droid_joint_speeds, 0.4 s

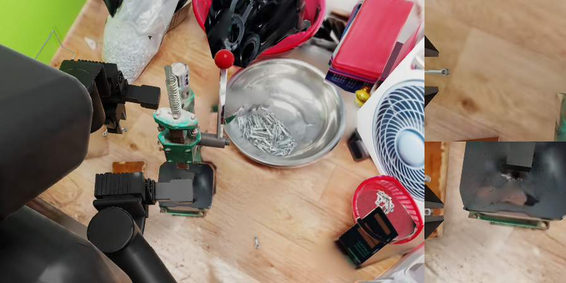R joints -1 -5 66 -94 -92 -35 -82, 215 61 46, 10 6 -99, -86 -50 -11, 9. L joints -10 22 -33 -88 -60 49 -80, 380 237 36, -1 0 -100, -94 -34 1, 36. Camera 58 -206 947, 38 20 -90, 46 -89 0

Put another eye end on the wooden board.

[-0.08, 0.01, 0.10, 0.06, -0.08, -0.14, 0.02, 1.00, 0.00, 0.00, 0.00, 0.00, 0.00, 0.00, 0.00, 0.66]
